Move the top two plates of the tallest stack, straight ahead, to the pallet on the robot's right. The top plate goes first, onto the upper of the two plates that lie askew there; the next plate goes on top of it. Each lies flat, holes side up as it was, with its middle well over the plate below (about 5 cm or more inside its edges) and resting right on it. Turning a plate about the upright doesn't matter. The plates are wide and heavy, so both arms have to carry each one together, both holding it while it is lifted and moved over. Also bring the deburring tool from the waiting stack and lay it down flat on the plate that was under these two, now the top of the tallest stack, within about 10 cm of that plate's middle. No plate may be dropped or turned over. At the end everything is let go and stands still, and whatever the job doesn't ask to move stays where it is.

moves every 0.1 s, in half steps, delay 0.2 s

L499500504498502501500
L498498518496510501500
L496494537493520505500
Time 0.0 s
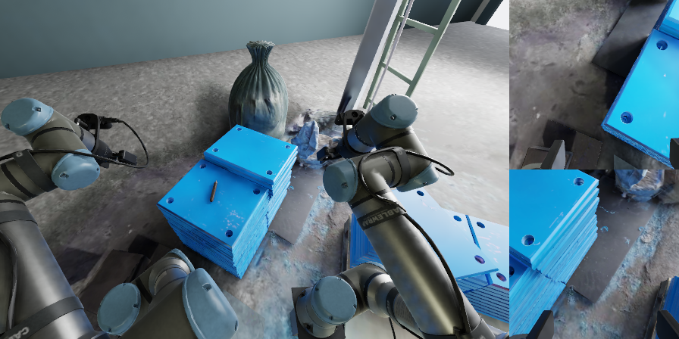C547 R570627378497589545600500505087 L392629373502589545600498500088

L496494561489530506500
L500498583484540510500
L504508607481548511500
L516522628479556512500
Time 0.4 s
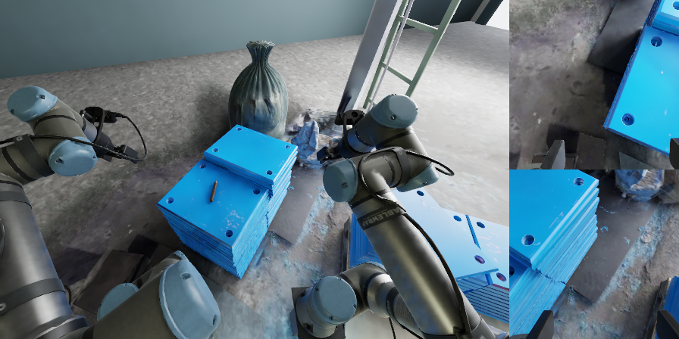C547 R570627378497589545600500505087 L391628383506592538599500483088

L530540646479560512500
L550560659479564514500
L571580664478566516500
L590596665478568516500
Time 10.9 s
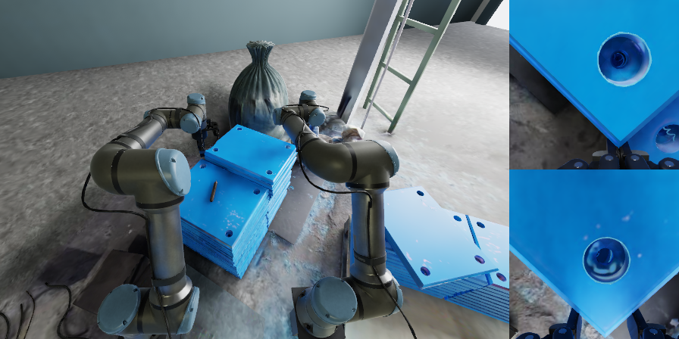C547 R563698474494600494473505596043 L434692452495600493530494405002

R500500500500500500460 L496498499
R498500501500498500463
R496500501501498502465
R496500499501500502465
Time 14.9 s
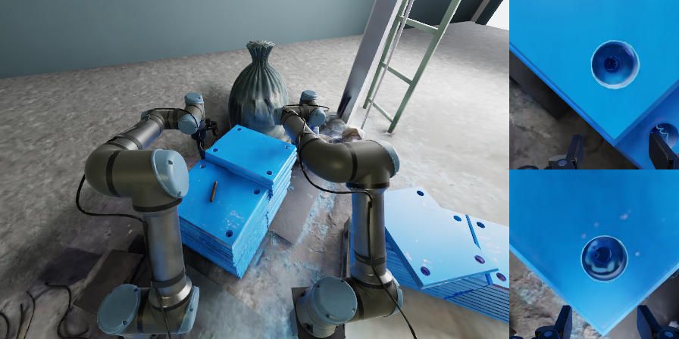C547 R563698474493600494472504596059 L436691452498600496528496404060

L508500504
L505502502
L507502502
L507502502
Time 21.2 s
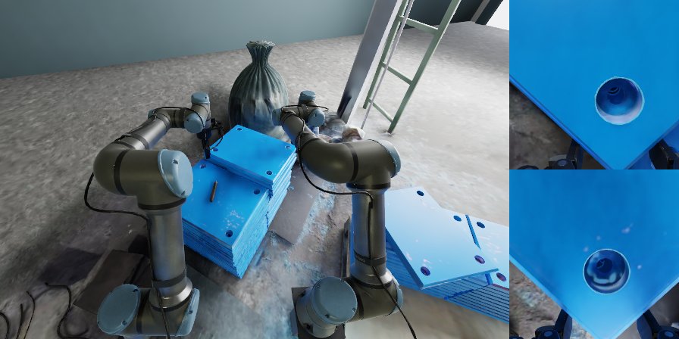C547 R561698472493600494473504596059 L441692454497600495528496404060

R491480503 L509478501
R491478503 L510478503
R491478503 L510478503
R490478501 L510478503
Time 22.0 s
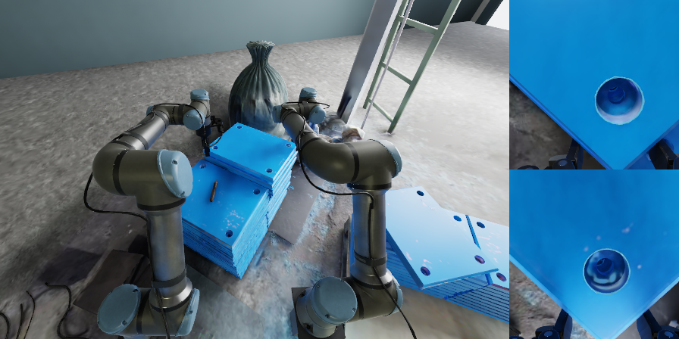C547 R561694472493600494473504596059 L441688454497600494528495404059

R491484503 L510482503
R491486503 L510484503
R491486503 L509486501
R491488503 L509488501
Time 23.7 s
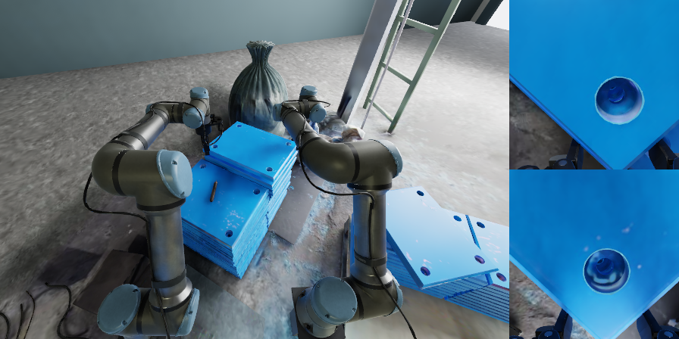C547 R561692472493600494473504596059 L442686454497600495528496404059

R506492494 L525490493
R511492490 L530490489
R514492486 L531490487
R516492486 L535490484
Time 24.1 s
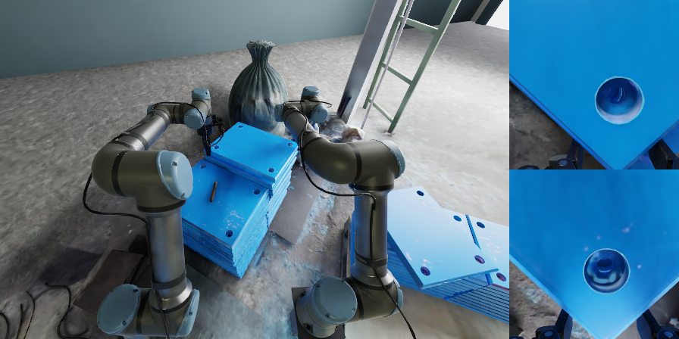C547 R564692471493600494473504596059 L444686452497600495528495404059

R518492485 L537490485
R511492490 L530492489
R511492490 L530492489
R513492489 L530492487
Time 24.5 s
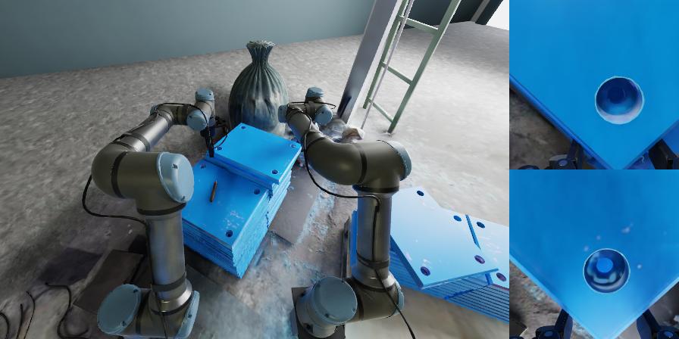C547 R568692468493600494473504596059 L448686449497600494528495404059

R520494484 L537490485
R520494484 L537490485
R520494484 L537490485
R519492483 L536492483
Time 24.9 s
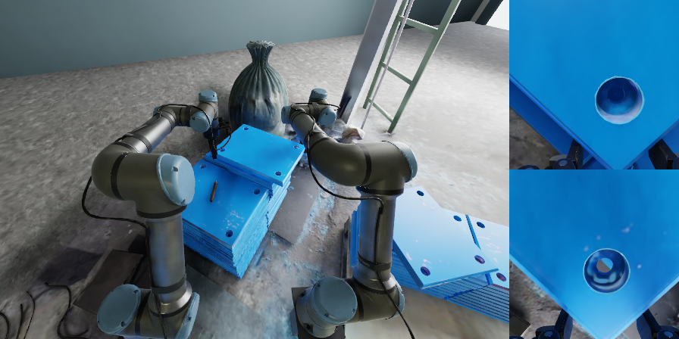C547 R571692465493600494473504596059 L452686447497600494528495404059

R514492486 L531492487
R514492486 L532492489
R517492488 L532490489
R519492483 L535492485504502499490
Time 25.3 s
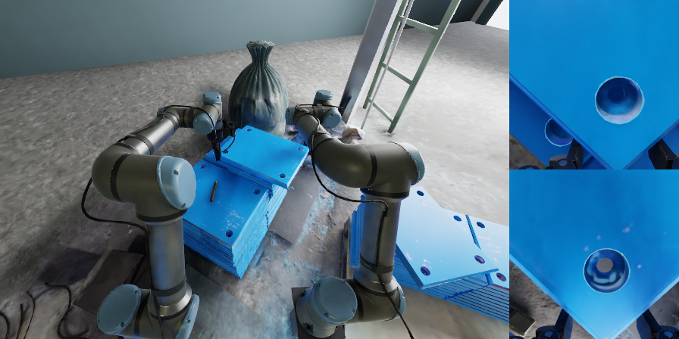C547 R576692462493600494473504596059 L456686444497600494528495404059

R519494483 L535492485
R519494483500502500490 L535492485
R520494484 L536490487
R516492486 L532490489503502497490
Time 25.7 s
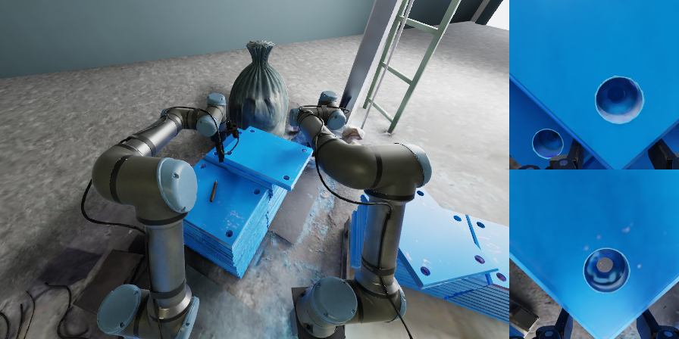C547 R581692459493600494473504596059 L461686441497600495528496404058

R516494486 L532490489
R516494486 L533492486
R519494483 L535492485
R519492483 L535492485501502497490
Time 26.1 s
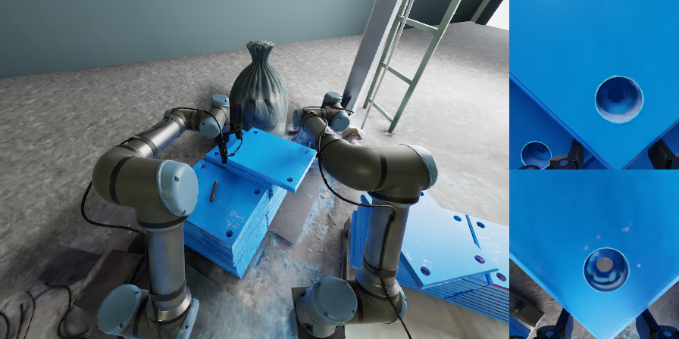C547 R586692456494600494474504596058 L466686438497600495527496404058

R519492483503500501490 L536490487
R520494484 L537492485503504497490
R516494486 L534490488
R516494486503502501490 L534492488
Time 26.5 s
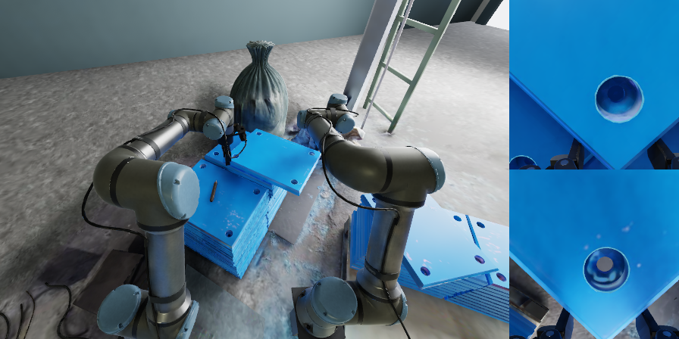C547 R591692452494600494474504597057 L470686436497600495526496404057

R517494483 L534490488
R519494483 L537492485
R518494485 L537490485
R520494484 L537492485
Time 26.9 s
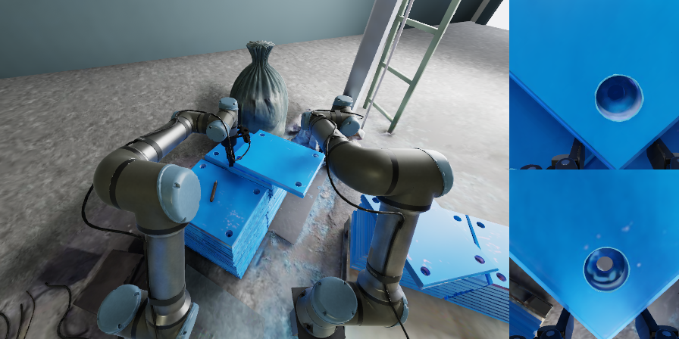C547 R595691449494600495475504597057 L474686433497600496525496403056

R519494483 L536492487
R516494484 L534492488
R516494486 L532492489503502497490
R516494486501502502490 L533492486
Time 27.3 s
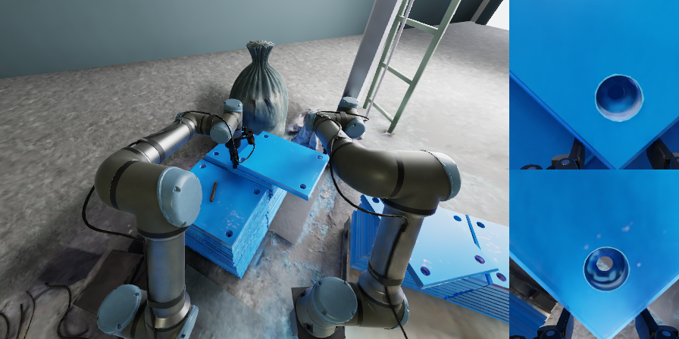C547 R599691446494600495476504597057 L478686431497600496525496403056

R519494483 L537492485
R519494483 L537490485
R519494483 L537490485503504497490
R517494483 L535490485
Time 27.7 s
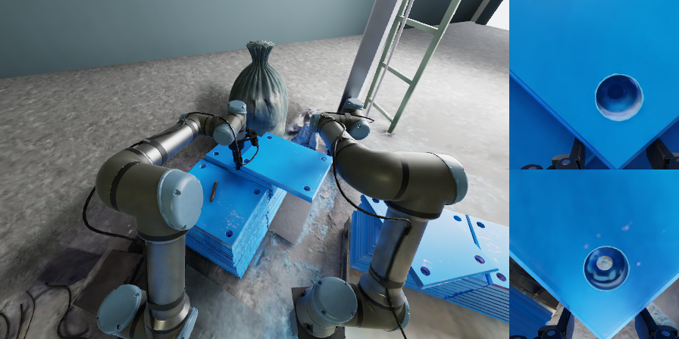C547 R604691443494600495477504597056 L483687428498600496525497403055

R516494486 L534490488
R516496486 L534492488
R518496485503500501490 L536492487
R519496483 L537492485
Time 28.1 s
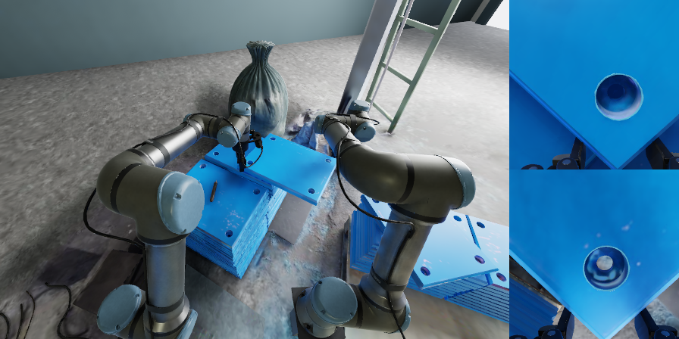C547 R609691439494600495477504597056 L487686426498600496523497403055

R519494483 L537492485
R519494483501502502490 L535492485
R519494483 L537492485502502495490
R516494486 L534492488
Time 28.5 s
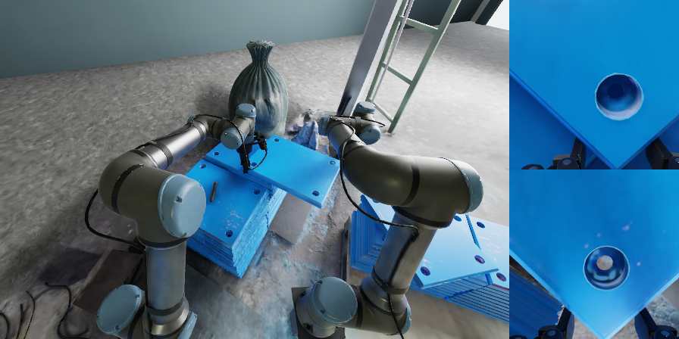C547 R613691436494600496477503597056 L492687423498600496523497403055

R516496486 L534490488
R516496486 L534490488
R519496483 L537490485
R519496483 L537492485501502497490
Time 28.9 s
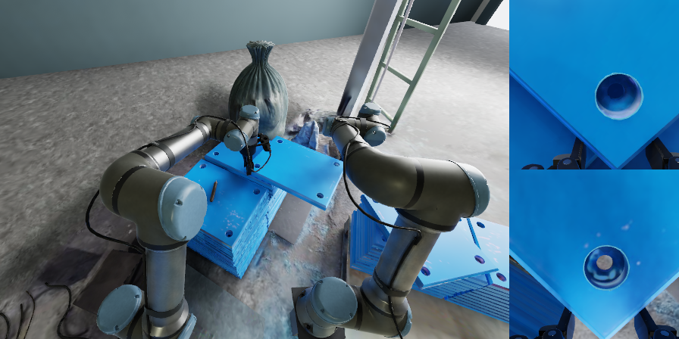C547 R618691432494600496478503598055 L496687420498600496523497403054

R521496482503500501490 L537492485
R519496483 L538492487
R516494486 L533494486503502497490
R516494486501502502490 L534494488
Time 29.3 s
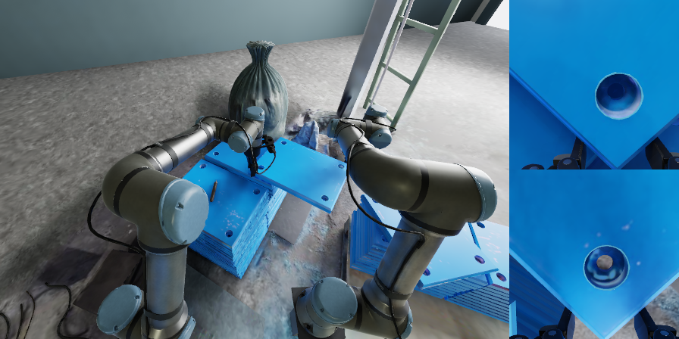C547 R623691429495600496478503598055 L501687418498600496522497403054

R518496485 L533494486
R519496483 L537490485
R519496483 L537492485501502497490
R519496483 L536492487
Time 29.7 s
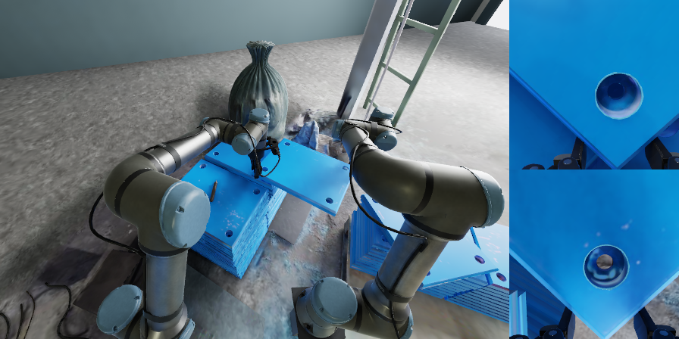C547 R627691426495600496479503598054 L505687415498600497522497402054

R518496485 L534494488
R514496486 L530494489503502497490
R507496491 L525494491
R506496492 L523492494
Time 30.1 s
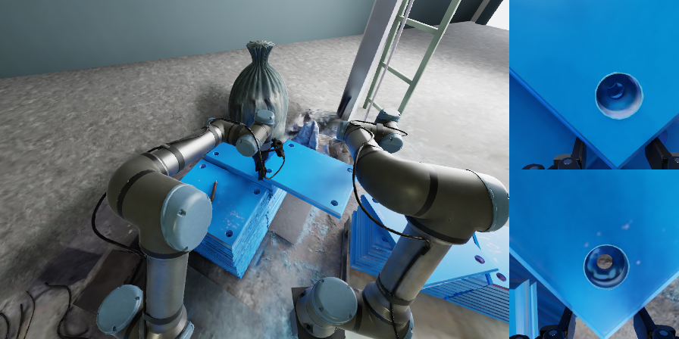C547 R632691423495600496480503598054 L510687413498600497521497402054

R506496494503502501490 L523492492
R509496490 L525492491
R508496493 L525492493
R504496494 L521492495
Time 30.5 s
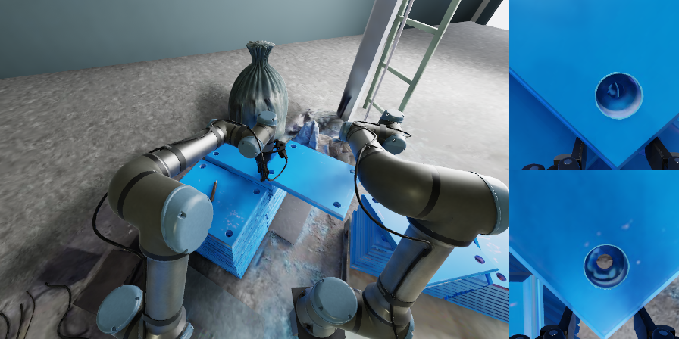C547 R634690421495600497480502598054 L512687411498600497521498402054

R503496497 L520492495
R502496495 L520492495
R502496495 L520492495501502496490
R502496495 L520492495
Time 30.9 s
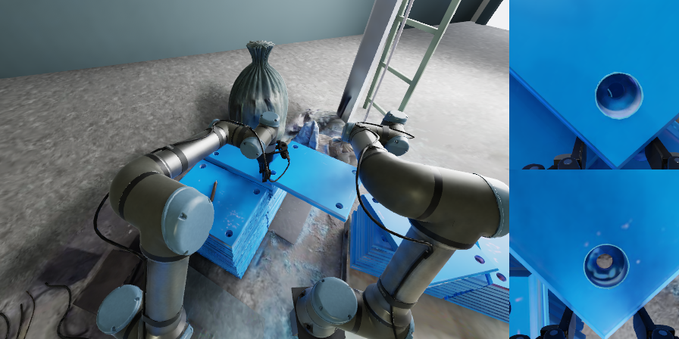C547 R636690420495600497481502598053 L514687410498600497521498402054

R501498497 L518494496
R499498498 L518494496
R497498499 L516494497
R497496499 L516492497
